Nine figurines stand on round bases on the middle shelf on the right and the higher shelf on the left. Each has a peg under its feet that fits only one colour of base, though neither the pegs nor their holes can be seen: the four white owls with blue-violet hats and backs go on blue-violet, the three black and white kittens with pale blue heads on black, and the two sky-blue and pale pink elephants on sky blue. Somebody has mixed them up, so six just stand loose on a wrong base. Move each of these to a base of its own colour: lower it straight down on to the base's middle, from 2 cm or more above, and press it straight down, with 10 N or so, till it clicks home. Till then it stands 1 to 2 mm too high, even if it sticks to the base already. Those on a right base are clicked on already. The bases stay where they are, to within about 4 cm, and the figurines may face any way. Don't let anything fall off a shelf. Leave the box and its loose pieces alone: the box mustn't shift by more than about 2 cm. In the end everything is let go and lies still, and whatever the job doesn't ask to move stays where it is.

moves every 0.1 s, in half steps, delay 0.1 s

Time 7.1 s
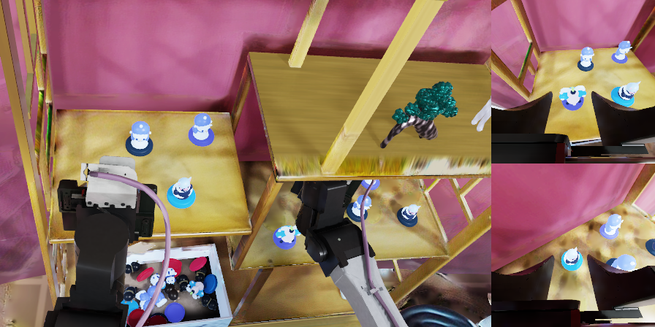C552 R584703402536526590593499463059 L485666359492511599600500508071

R504508513 L501506508
R505504509 L501504504
R505502507
R505500507
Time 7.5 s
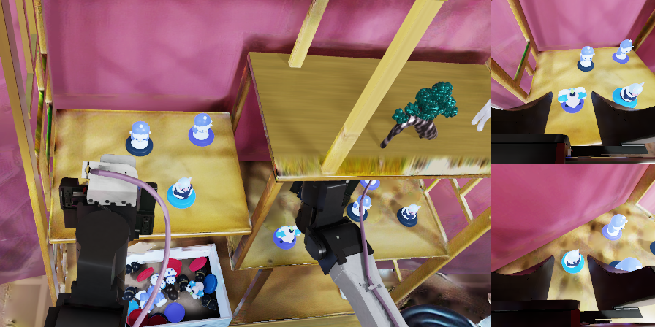C552 R584704403535527590593498464059 L485667360492512599600500508071

R505500507
R505500505
R502500502500498498460 L500498502502500500460
R500502502500500498460 L500498500500500500460
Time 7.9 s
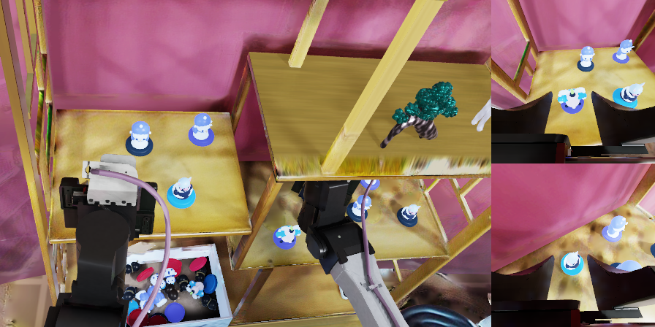C552 R585704404534526590594498465042 L485667360492511599600500508054

R500500500500500500471 L500500500500500500465
R500498500500500500485 L500500500500500500472
R500498500500500500485 L500500500500500500472
R500498500500500500485 L500500500500500500472
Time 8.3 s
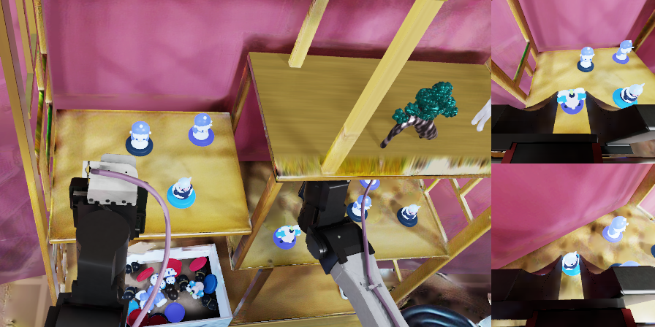C552 R585704404534526590594498465028 L485667360493511599600500508048

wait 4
R500462500506500503490 L501462490504500501490
R500428500510500503490 L502424482510502499490
R509408481511502506490 L522414475512508500490
R516404460513502506490 L541424467510512499490
R533450424503504505490 L582476459498524500490
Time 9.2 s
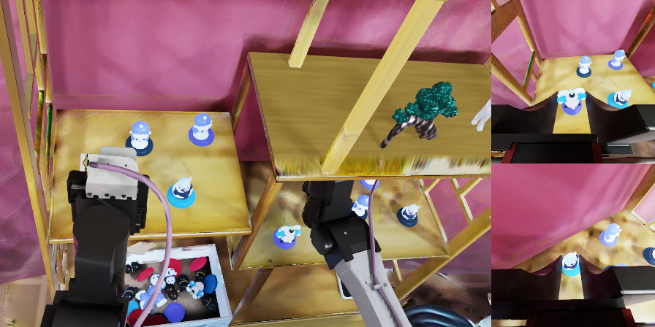C552 R585697402534527590594497465028 L487658357495509600600500505048

R547476391498504502490 L615516455492534501490
R565480378501506504490 L637528446490538501490
R577482383503506505490 L642522437494538501490
R597486394505506505490 L651520442496538499490
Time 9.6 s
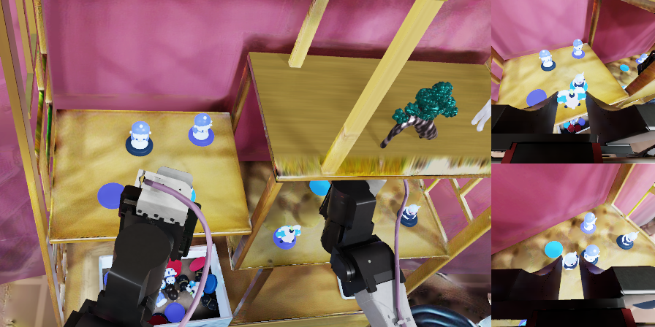C552 R595694385537529588593496463028 L513661349524514596597502475048

R611492400504504503490 L656530453494536499490
R616498407 L651542476494532499490
R611502414502494500490 L646552496492530501490
R592504430502488498490 L629562530494520501490
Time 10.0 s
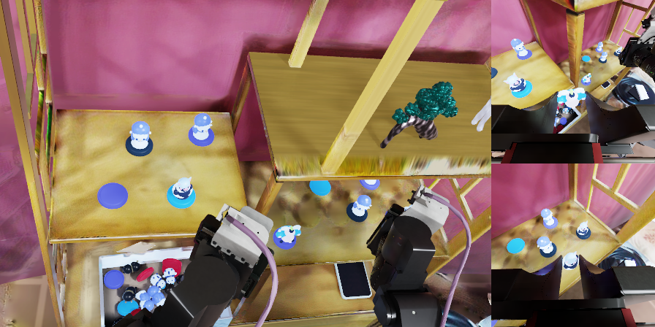C552 R620693368546526585588499452028 L541666342548515586587502451048

R575504442503484496490 L620560551498512498490
R552504457500480498490 L613566570507494495490
R541502465500478498490 L612572580511478491490
R521504483500476498490 L595584602513468494490
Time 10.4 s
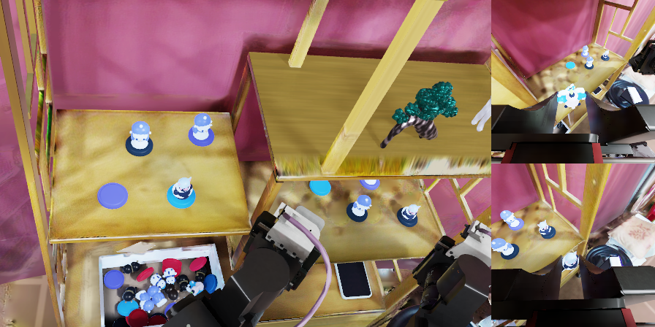C552 R638693357549526583586499449028 L563673353552506585586500448048

R507510493500478500490 L574590621510462497490
R490508503500480500490 L552558632508466499490
R487504504500486500490 L544520635506472497490
R487500506500490500490 L537498640503476496490
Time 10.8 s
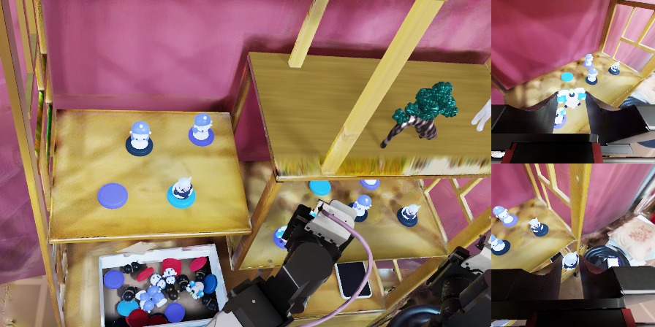C552 R639694356543527586590499455028 L578688374540503592592501460048

R492500503502494500490 L533492640499478496490
R494498501 L530508619492482499490
R494498499 L530524605490484499490
L524520572493488495490
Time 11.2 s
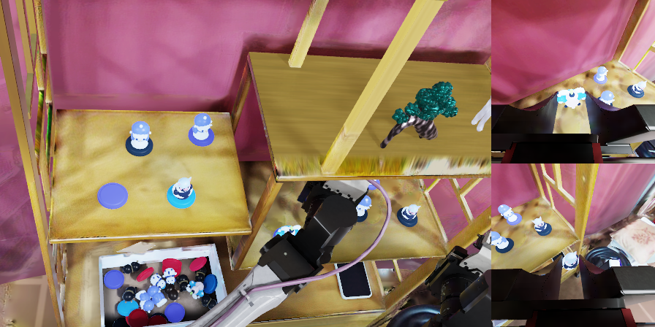C552 R639694356541527587590500457028 L585691396532507595595503468048

L518510545497490492490
L509518521497492495490
L502530512496492499490
L499528510496494499490
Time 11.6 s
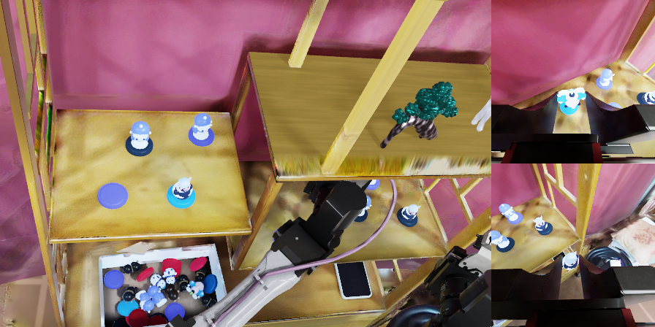C552 R639695356540527587591500458028 L588694401530509595595502469048

L497526508496494499490
L497520508496494499490
L497514508496494497490
L497510506498494498490
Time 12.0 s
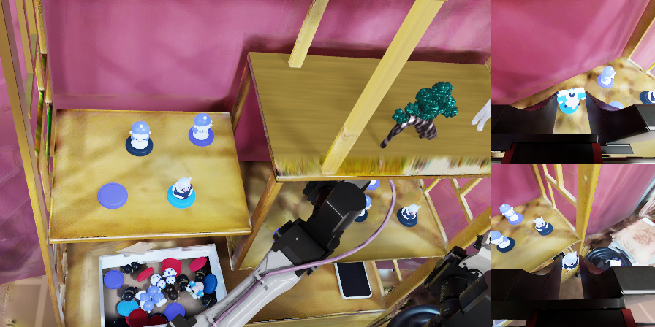C552 R638694356541526587591500458028 L588696401530511595595503469048

L497510506498494498490
L497510506498494498490
L497508506
L499504504
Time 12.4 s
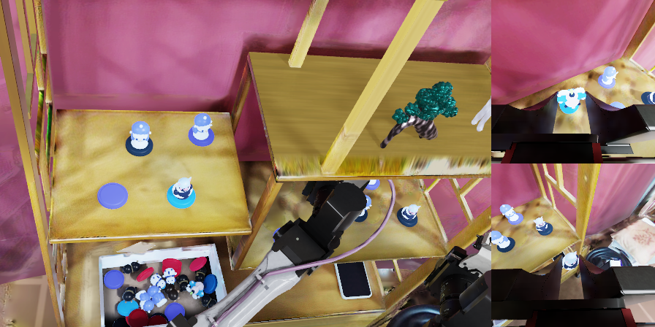C552 R638694356541526587591500458028 L588698402528511595596502472048

hold
L498492500
L498490498
L498490498
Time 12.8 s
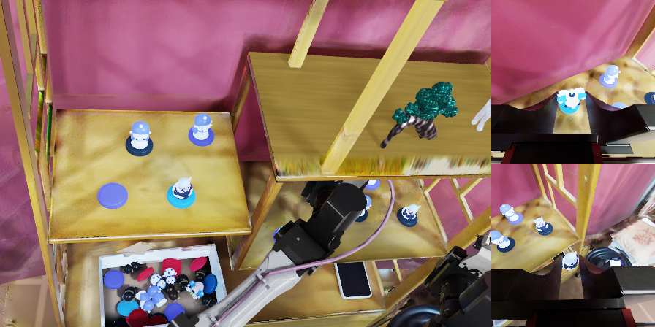C552 R638694356541526587591500458028 L588699402527512595596502472048

L498490498
L500490498
L494466503505500497490
L485444506509498493490
L487476508505498497490
L493524507497498504490
L499552504493500507490
